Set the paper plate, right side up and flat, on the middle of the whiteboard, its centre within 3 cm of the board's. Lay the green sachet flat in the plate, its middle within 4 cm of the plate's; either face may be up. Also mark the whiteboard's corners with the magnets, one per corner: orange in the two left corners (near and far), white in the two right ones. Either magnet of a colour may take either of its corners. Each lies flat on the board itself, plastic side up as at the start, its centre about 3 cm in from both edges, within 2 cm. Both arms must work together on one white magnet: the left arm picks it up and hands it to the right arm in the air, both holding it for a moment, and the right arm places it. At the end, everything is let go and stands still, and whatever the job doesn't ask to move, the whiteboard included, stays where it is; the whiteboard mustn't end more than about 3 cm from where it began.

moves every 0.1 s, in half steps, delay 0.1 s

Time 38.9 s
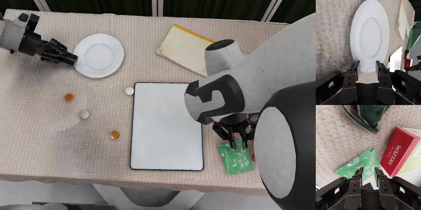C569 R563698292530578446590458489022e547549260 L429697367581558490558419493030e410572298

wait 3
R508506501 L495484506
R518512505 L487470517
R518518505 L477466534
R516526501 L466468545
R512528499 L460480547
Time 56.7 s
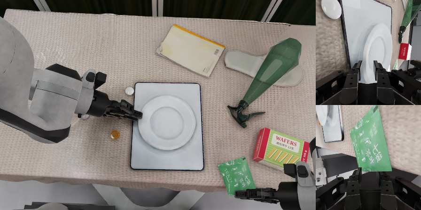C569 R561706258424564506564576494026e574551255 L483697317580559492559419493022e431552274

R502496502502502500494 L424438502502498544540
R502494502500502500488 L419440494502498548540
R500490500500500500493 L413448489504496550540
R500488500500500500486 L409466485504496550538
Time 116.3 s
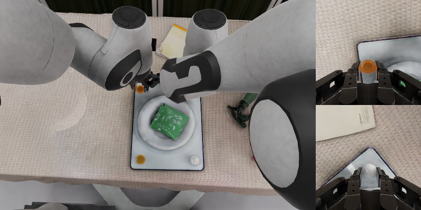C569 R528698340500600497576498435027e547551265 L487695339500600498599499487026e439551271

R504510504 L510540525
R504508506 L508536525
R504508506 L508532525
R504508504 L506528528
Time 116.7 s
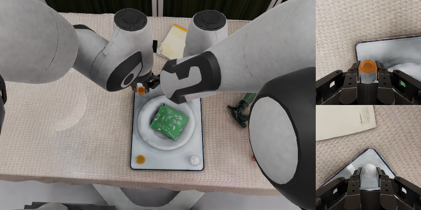C569 R528699341500600498577499436027e547552265 L487697339500600498599499487026e440552273

R502508500 L506526528
R498504498 L506524522
R496502498 L505520514
R496498500 L502512506
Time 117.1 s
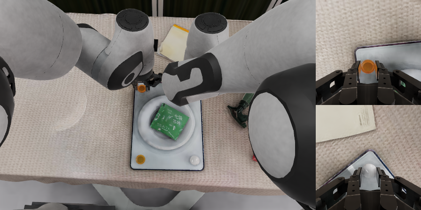C569 R529700341500600499577499436027e547552266 L488699342500600500599500488026e441554276

hold
L498496500
L498490498
L498490498
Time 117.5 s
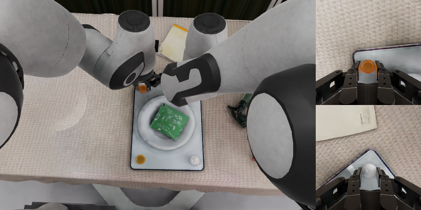C569 R529700341500600499577499437027e547552266 L488701343500600499599500488026e442556278

L498492496
L496492496
L496492496
L496492496
L496492496
L496494494
L496496494
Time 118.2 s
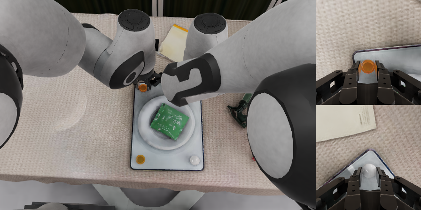C569 R529700341500600499577499436027e547552266 L489700343500600500599500488026e442555277

L495498492
L495500492
L495500492
L498500494
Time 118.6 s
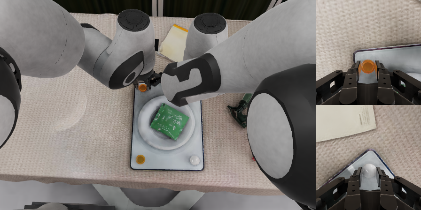C569 R529700341500600499577499436027e547552266 L488700343500600500599500488026e441555277

hold
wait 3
R500506500 L502506502
R502510502 L502510502
R502514502 L502514502
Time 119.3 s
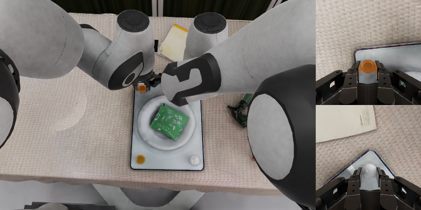C569 R529699341500600500577499436027e547552266 L488700342500600500599500488026e441555277

R502518502 L502518502
R502520502 L502520502
R502522502 L502520504
R502522502 L504520506
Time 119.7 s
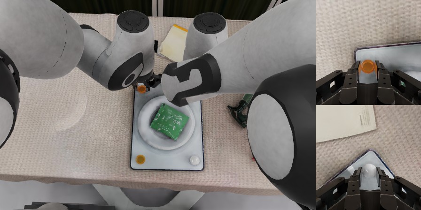C569 R529700341501600500577499436027e547552266 L488700342500600499599500488026e441555277

R502522502 L504520506
R502520504500502502514 L504520506502500500514
R502520504500502502511 L504520506502500500511
R502518504500500502519 L507518507502500498519
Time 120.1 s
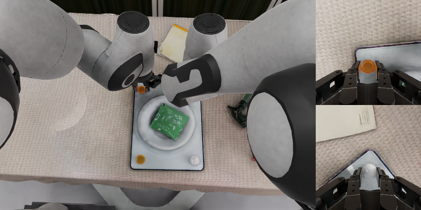C569 R529700341501600499577499436030e547552267 L487700342499600499599501488029e441555277

R502518504500500502512 L507518507500500498514
R500498504500500502507 L506492505500500498508
R500478504 L504466506
R504440504500500500539 L493424509500500498539
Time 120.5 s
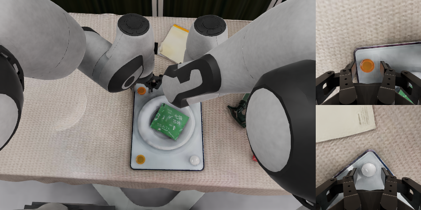C569 R529701341500600500576499436046e547552266 L488702342500600500599500488046e441555276

R508408501500500500539 L479388508500500498539
R518390497500500500537 L468384503500502498538
R523388490498498502523 L462394497498502498526
R523402486498496502510 L463420489498502498515
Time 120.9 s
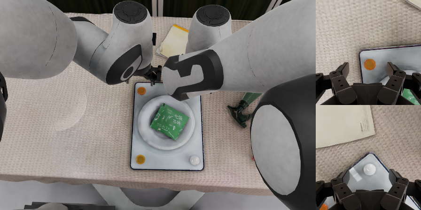C569 R531693343501600501576500435080e547550262 L486692345499600501599501489076e440552272

R516432481 L472450480
R516446479 L476464476496504496500
R516452475496496504500 L474466476494504496500
R512462475496496504500 L474464478494504496500
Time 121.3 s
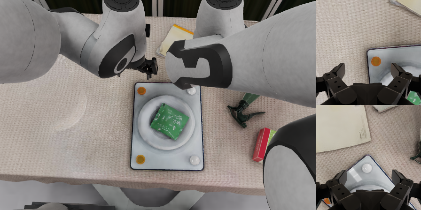C569 R534683344502600502576500435085e547546254 L482685345499600502599502489084e437549266

R508470475496496504500 L474462482496502496500
R502478476 L478460482
R498484474496496502500 L480462482
R498486474496498502500 L480464480496504496500
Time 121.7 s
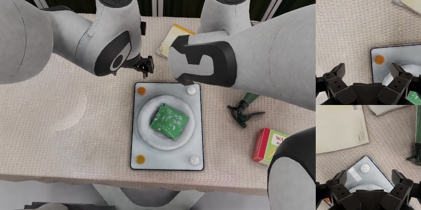C569 R536680344502600501576500435085e547545252 L479683346499600502599502489084e436548264

R498486474 L484468479496504496500
R498486478 L486474481496504496500
R501488484 L490478481
R501492492 L492480481
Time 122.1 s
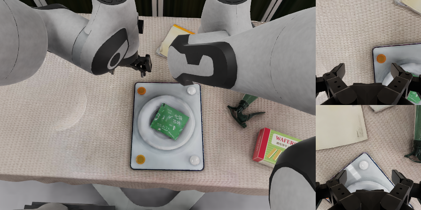C569 R535679342501600500576499435085e547545250 L478681345498600501599502489084e435547262

L492480481
L495480482
R498506504 L495480484
R498506504 L495484488
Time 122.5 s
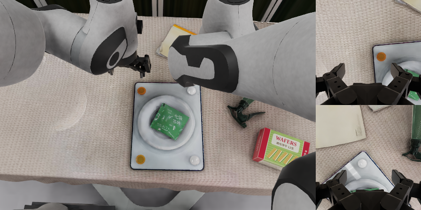C569 R535678341501600500576500436085e546544248 L477681344500600500599500488084e435546261

R498506504 L497490492
R498506504 L500498496
R498506504 L502504500
R498506504 L504506502
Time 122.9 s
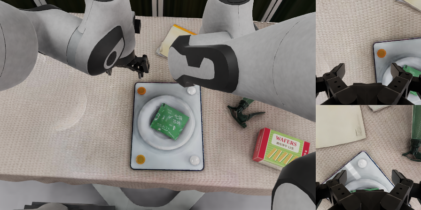C569 R535678341501600500576500436085e546544248 L476678343500600500599500487084e434545259

R498506504 L504506504
R498504504 L504504506
R498504506 L504504506
R498500506 L504504506
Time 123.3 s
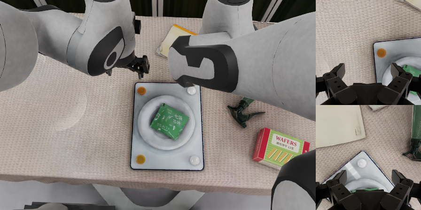C569 R535679340501600499576499436085e547544248 L476678342500600500599500487084e434545258

R499500508 L504504506
R499498508 L504504506
R499498508 L504504506
R498498506 L504504506
R498500504 L504504506
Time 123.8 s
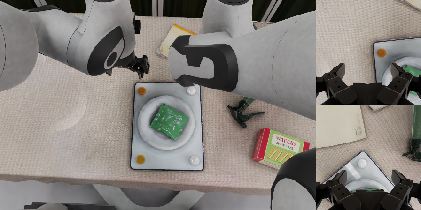C569 R535678341501600500576499436085e547544248 L476678342500600500599500487084e434545259

L504504506
L502504506
L502502504
hold
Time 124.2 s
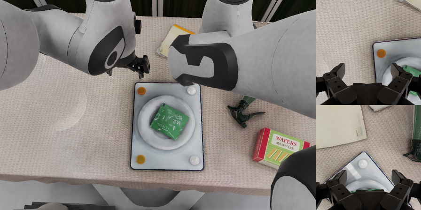C569 R535679341500600500576500436085e547545249 L477679343500600499599500487084e434546259

hold
hold
hold
hold
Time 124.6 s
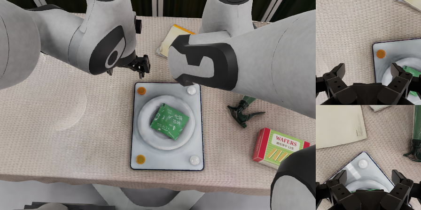C569 R535679341500600500576500436085e547545249 L477679343500600499599500487084e434546260

hold
hold
hold
hold
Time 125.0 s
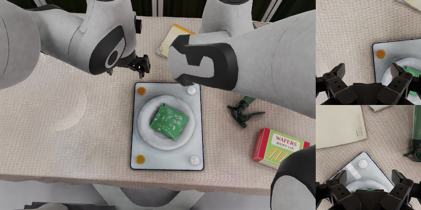C569 R535679341500600500576500436085e547545249 L477679343500600499599500487084e434546260

hold
hold
hold
hold
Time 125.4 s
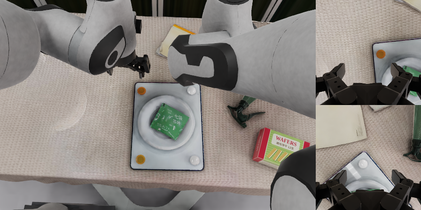C569 R535679341500600500576500436085e547545249 L477679343500600500599500487084e434546260

hold
hold
hold
hold
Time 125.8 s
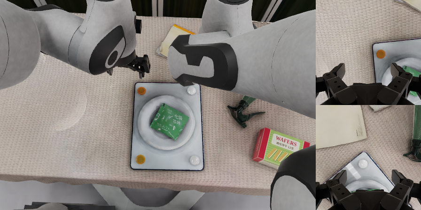C569 R535679341500600500576500436085e547545249 L477679343500600500599500487084e434546260

done
